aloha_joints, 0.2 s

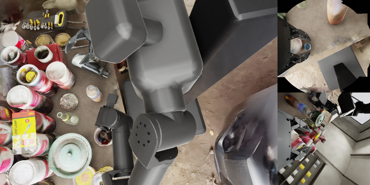R joints 46 -26 -14 -118 12 -42 24, 302 -166 440, 70 72 -3, 56 -51 66, 71. L joints -38 41 -102 -122 -37 67 -61, 207 112 141, 0 0 -100, -92 40 0, 56. Camera 75 241 1175, -5 -26 -96, -98 17 0
[-0.671, 0.707, -1.773, -2.129, -0.650, 1.174, -1.064, 0.52, 0.796, -0.451, -0.243, -2.057, 0.202, -0.730, 0.410, 0.66]

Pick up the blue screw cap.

[-0.676, 0.706, -1.783, -2.144, -0.659, 1.191, -1.074, 0.39, 0.796, -0.451, -0.243, -2.057, 0.202, -0.730, 0.410, 0.65]
